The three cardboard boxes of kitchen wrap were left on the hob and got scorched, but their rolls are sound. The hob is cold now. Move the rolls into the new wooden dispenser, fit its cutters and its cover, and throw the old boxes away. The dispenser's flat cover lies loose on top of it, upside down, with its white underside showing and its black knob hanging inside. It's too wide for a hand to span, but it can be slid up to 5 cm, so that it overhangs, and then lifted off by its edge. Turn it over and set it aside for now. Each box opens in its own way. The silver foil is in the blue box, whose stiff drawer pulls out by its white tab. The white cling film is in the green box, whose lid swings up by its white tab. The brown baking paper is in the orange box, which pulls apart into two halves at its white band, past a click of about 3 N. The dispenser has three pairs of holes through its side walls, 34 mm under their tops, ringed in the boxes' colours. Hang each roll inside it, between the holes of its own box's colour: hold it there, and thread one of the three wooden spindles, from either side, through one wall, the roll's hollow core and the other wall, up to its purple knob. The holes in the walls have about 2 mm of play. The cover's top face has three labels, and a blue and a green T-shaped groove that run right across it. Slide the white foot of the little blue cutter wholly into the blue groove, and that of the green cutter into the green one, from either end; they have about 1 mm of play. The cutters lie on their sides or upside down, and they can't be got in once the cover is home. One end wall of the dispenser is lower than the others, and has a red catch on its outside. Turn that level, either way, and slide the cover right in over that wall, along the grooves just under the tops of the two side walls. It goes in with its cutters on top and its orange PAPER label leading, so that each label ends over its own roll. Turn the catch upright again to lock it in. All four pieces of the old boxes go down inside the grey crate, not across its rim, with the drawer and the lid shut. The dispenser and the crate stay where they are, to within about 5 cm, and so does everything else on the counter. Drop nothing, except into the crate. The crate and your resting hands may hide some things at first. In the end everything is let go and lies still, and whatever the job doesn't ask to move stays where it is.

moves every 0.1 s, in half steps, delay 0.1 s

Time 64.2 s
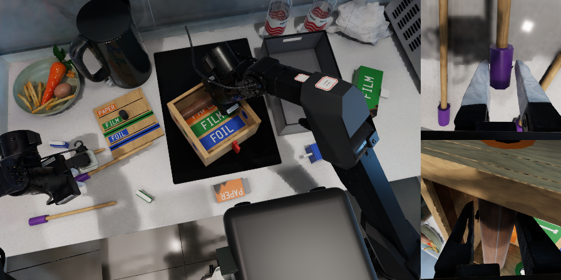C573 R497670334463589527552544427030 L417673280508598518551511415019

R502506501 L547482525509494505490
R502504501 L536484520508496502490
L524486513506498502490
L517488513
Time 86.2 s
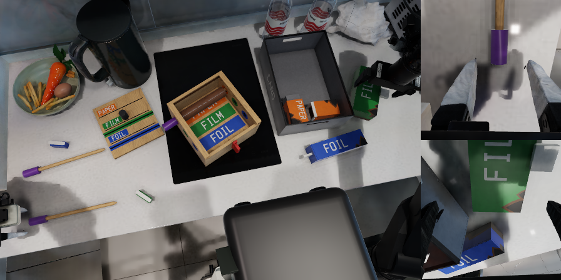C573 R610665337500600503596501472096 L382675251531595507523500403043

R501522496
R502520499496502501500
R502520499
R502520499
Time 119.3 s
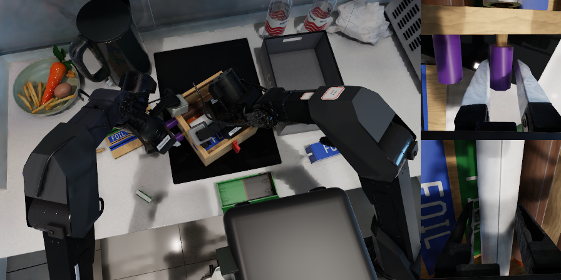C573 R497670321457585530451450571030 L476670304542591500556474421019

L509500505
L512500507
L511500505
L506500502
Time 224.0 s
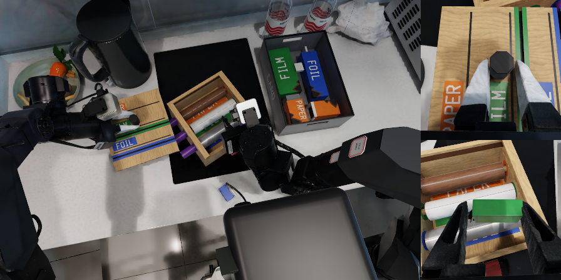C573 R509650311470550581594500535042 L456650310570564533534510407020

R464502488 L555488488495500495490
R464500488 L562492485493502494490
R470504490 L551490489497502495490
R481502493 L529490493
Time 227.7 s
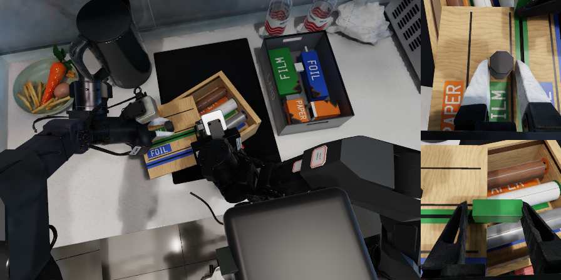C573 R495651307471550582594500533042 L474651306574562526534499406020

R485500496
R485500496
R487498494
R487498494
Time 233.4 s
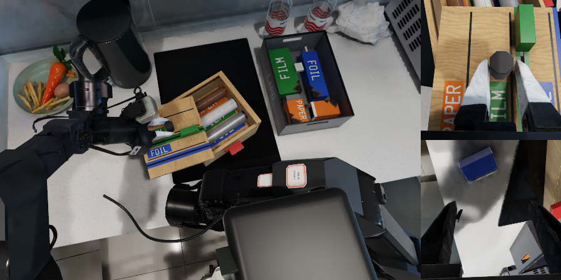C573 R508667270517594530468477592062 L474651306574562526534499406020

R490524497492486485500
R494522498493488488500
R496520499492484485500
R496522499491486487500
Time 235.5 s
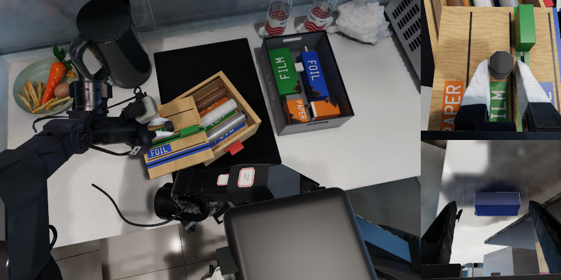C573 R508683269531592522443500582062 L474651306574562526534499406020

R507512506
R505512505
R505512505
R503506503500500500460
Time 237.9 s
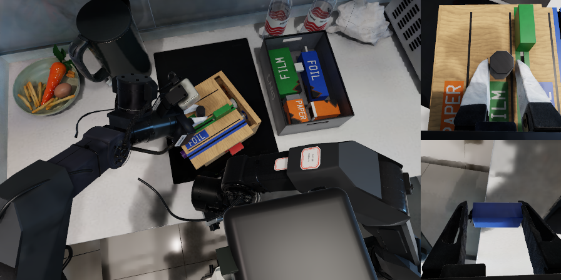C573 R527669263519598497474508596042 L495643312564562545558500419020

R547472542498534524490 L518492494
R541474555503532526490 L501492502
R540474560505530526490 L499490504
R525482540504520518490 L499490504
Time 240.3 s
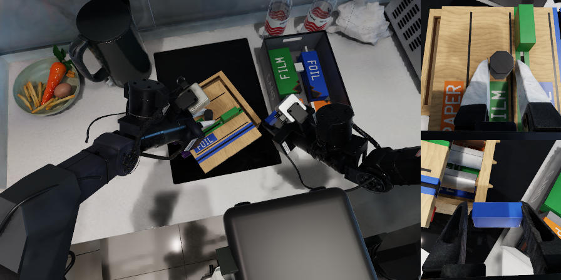C573 R534647313450554567575488565042 L498642310564562545557500418020

R494478507509514527490
R497486503507508520490
R494492498505506512490
R490496491502504507490
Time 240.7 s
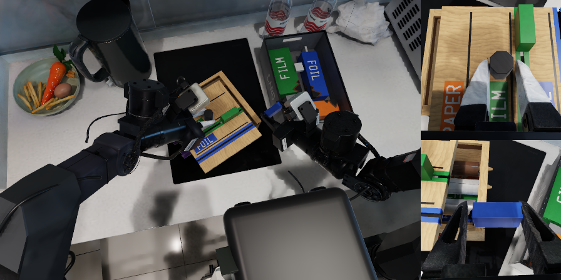C573 R533643314448542575581496559042 L498642310564562545557500418020

R487496488500502506490
R486494490500502506490
R486496490500502506490
R488496491500500506490
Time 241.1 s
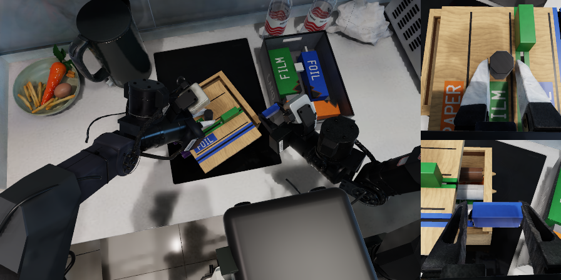C573 R531642313448539576582499557042 L498642310564562545557500418020

R493500494
hold
hold
hold
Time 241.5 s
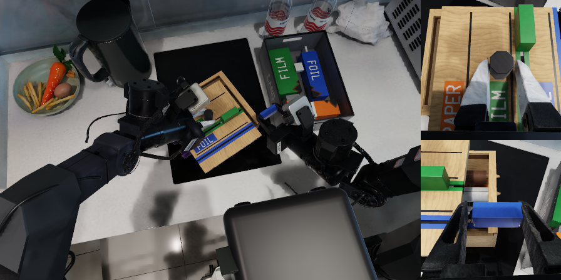C573 R530641312447538576582500557042 L498642310564562545557500418020

R493502494502502501490
R490500491503502503490
R487502488
R488502491501498502490
R488500491
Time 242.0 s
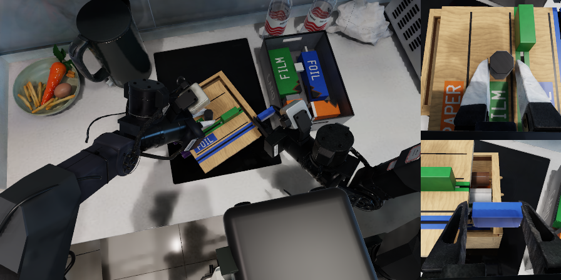C573 R528641311447536577582501557042 L498642310564562545557500418020

R488502491
R486500490
R484500490
R481500487
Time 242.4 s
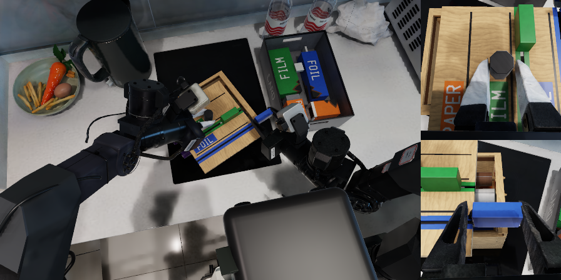C573 R527642309449536578583499555042 L498643310564562545557499418020

R479500486
R500500500500500500490 L501498502
R500500500 L501498502
L501498502
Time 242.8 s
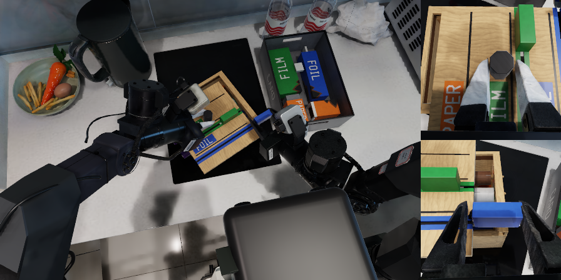C573 R527642309450536579584499554042 L497642311564562545558500418020

hold
hold
R501498502
R507500506
R512500509
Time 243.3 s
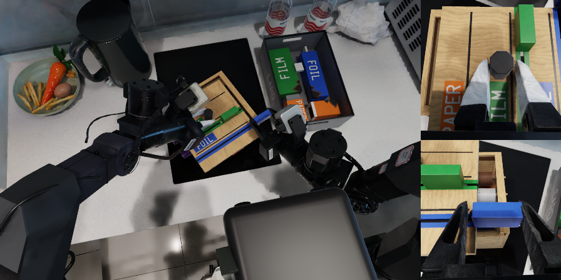C573 R526642309448536578583500556042 L498642311564562545558500418020

R518500511
R514498508
R509500505
R506500502
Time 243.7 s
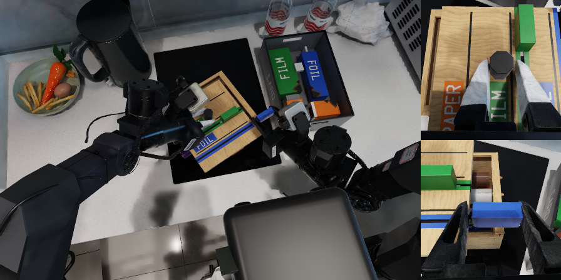C573 R528642311448536578583500555042 L498642311564562545558500418020

R504500501
R504500501
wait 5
R494500498
R489498495502498501490
R485498494
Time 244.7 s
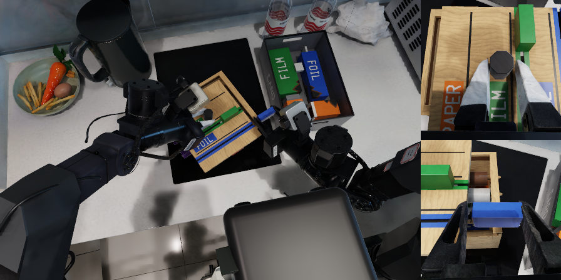C573 R529641311448535578583499555042 L498642311564562545558500418020

R487498494501498502490
R485502494
R486502492
R482502489
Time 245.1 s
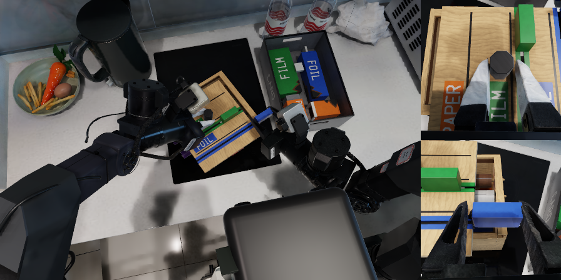C573 R527642310449535579584499555042 L497643310564562545558500418020

R482500489
R478500488 L501496502
R500500500500500500490 L501496502
L501494502
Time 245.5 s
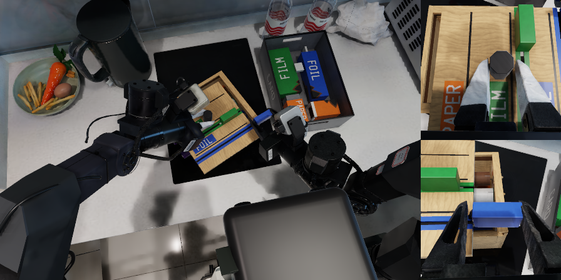C573 R527642309451535580585498553042 L497643310564563545558500418020

L503494503
R496500499 L502496501
R496500499
R499500502
R507500506
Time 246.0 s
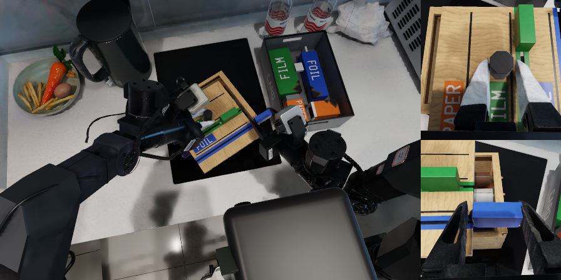C573 R527642310450535579584498554042 L497643310564562545558500418020

R511500507
R512500507
R511500507
R507502504 L498502499
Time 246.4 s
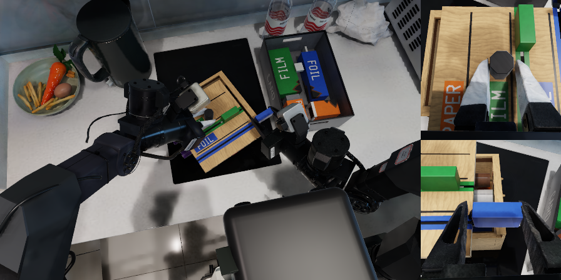C573 R528642310449535579584499555042 L498642311565562545558500418020

R504502501
R504502501
hold
hold
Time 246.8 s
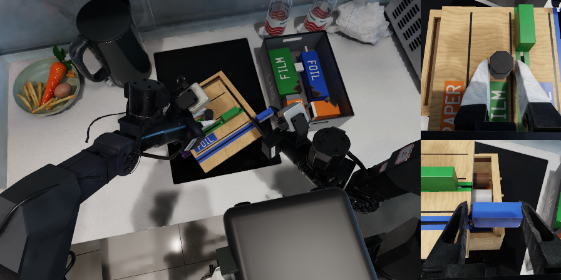C573 R528642310449535579584499555042 L498642311564562545557500418020

R499500498
R492500492499498502490
R490500491
R488500491
R486500490
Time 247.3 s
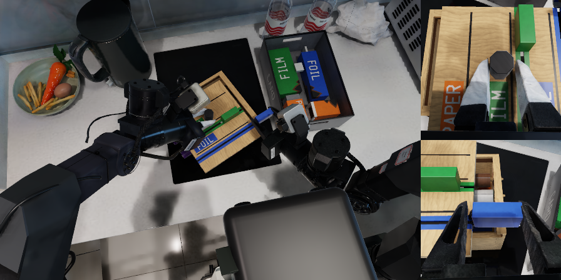C573 R527641310449534579584499555042 L498642310564562545557500418020

R482500489
R482500489
R484500491
R484498491
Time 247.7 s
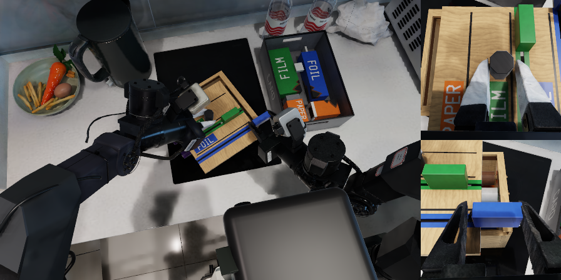C573 R525642308449535578583499555042 L498642310565562545557499418020

R484498491
R484500491
R484498491
R484500491
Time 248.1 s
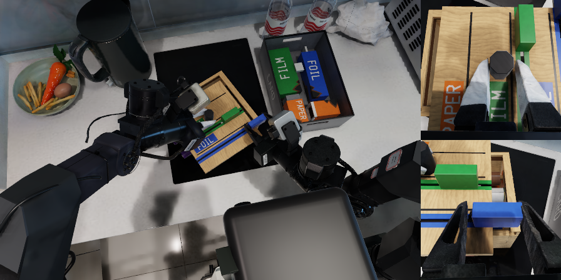C573 R523642306448535578583499555042 L498642310565562545557499418020

R484500491
R484500491
R484498491
R484498491
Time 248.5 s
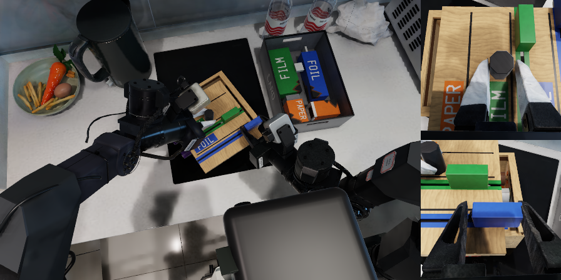C573 R521642305449535578583499555042 L498642310565562545557499418020

R482498489
R484500491
R484500491
R486500492
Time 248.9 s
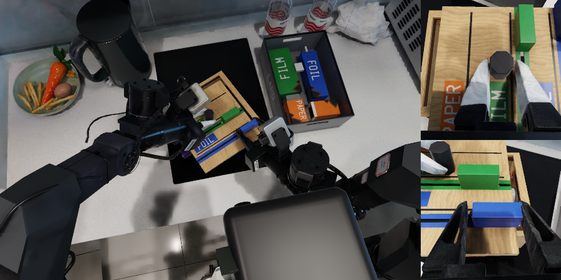C573 R518642303448535578583499555042 L498642310565562545557500418020

R484500490
R482498489
R479498486
R500500500500500500490
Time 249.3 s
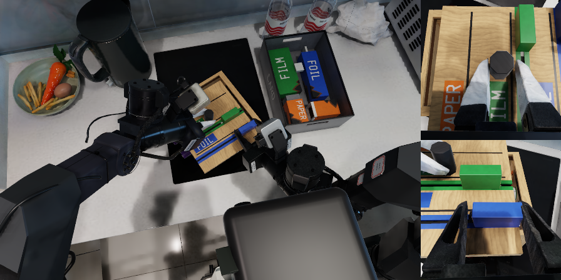C573 R518642303451535580585498553042 L498642310565562545557500418020

R500500500
hold
hold
hold
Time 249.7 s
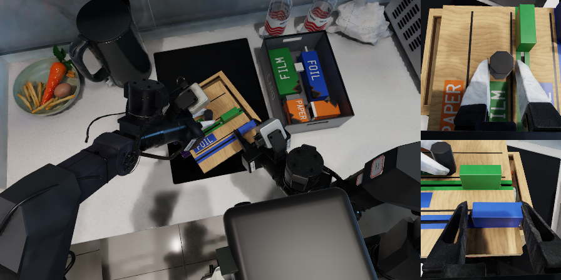C573 R518642303451535580585498553042 L498642310564562545557500418020

R509500506
R521500514
R532500521
R537500524
R525500515
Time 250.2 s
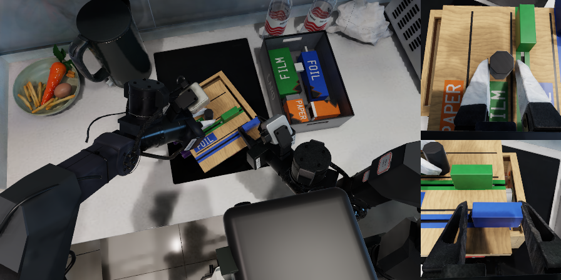C573 R522642306449535579584499555042 L498642311564562545558500418020

R522500512
R520502511
R523502514
R516500510
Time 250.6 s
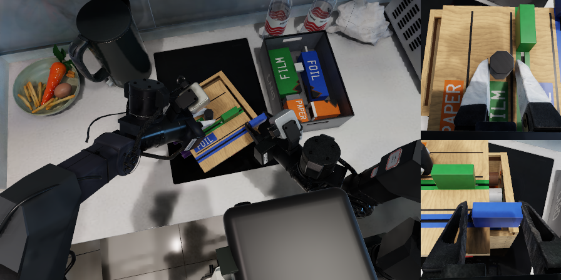C573 R525642308449535579584499554042 L498642311564562545558500418020

R514500508
R512500507
R516500510
R516500510
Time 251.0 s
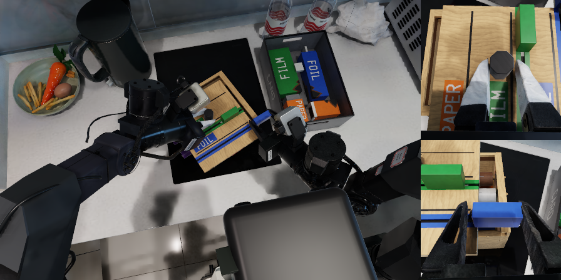C573 R527642309449535579584499554042 L498642311564562545558500418020

R516500509
R511502505
R505500503
hold
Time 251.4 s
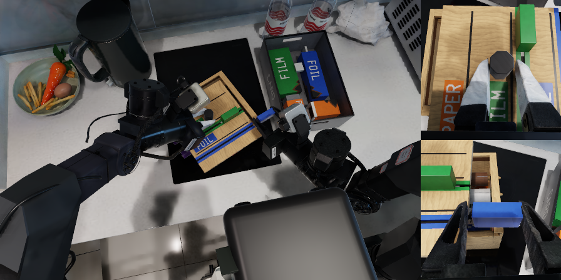C573 R529642310450535579584499554042 L498642311564562545558500418020

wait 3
R500500500498498499490
R496500501494494500490
R494498498
R494494500
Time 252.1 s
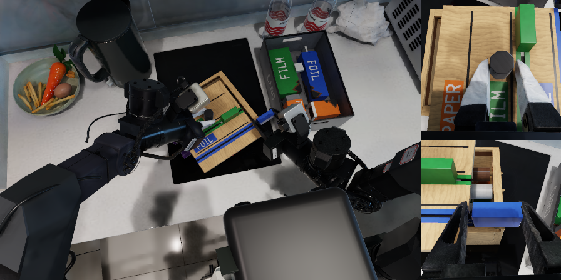C573 R528643310448537577583500556042 L498642311564562545558500418020

R491498495
R489500495
R488500493
R488502493
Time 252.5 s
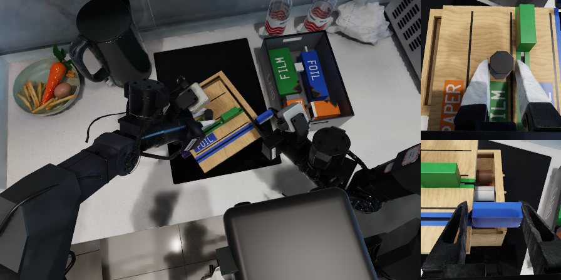C573 R527642309448537577583500556042 L498642311564562545558500418020

R486502492
R482502491
R482500489
R482502489
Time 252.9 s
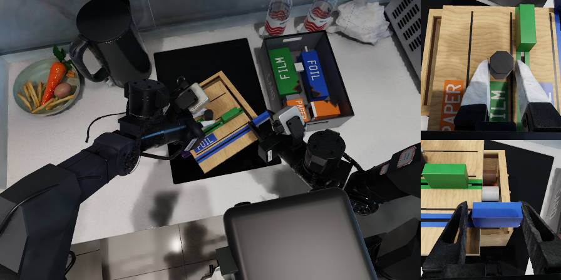C573 R525642308448537577583500556042 L498642310564562545557499418020

R488500493
R486502492
R486502492
R486502492
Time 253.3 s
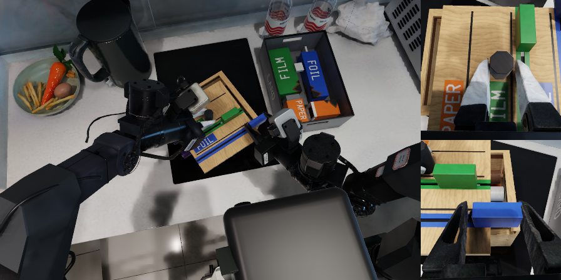C573 R523642306448537577583500556042 L498642310564562545557499418020

R486500492
R486500492
R487502494
R491502495
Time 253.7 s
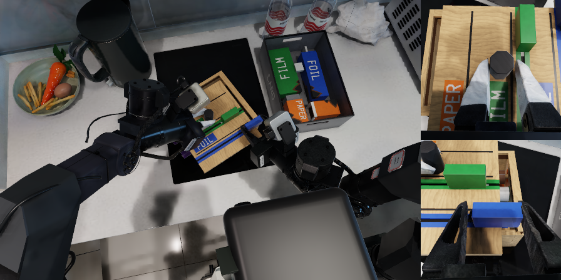C573 R521642305448537577583500556042 L498642311564562545558500418020

R496502499
hold
hold
hold
hold
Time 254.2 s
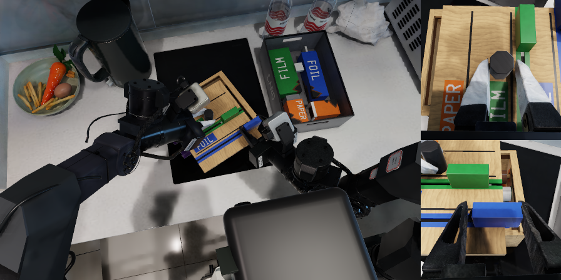C573 R521642305448537577583500556042 L498642311564562545558500418020

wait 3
R495500497
R489498493
R486498492
R488500493
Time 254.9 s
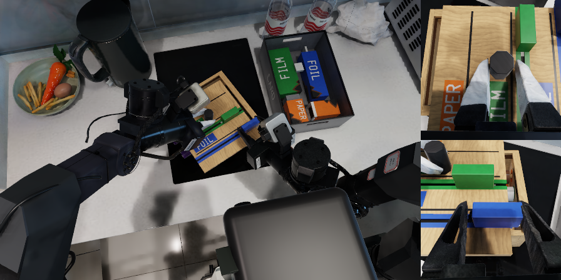C573 R519642304448537577583500556042 L498642311564562545558500418020

R491500494
R491500494
R488500493
R489500493
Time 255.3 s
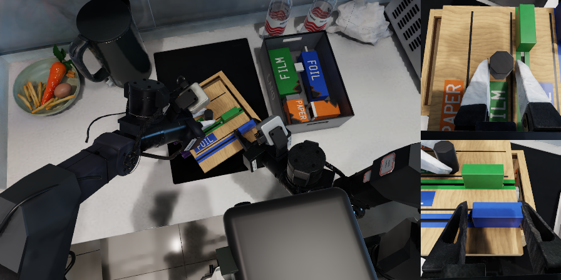C573 R517642303448537577583500556042 L498642311564562545558500418020

R489500493
R489498493
R491500494
R491500494
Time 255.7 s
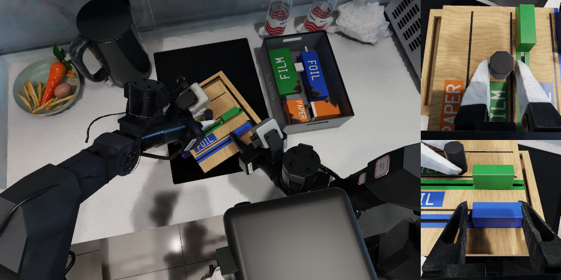C573 R515642301448537577583500556042 L498642311564562545558500418020

R489500493
R489500495
R493500496
R495500497
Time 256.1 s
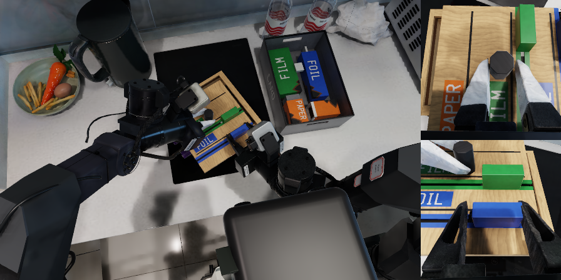C573 R513642300448537577583500556042 L498642311564562545558500418020

R497500497
hold
hold
hold
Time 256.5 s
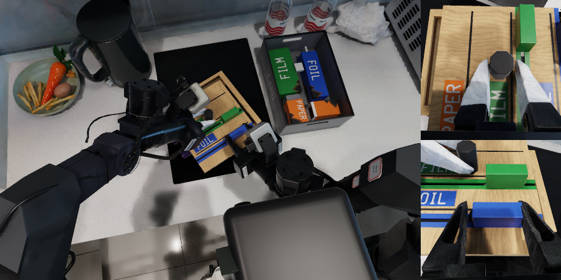C573 R513642300448537577583500556042 L498642311564562545558500418020

hold
R500500500499500502514
R500500500499500502513
R500500500500500500510
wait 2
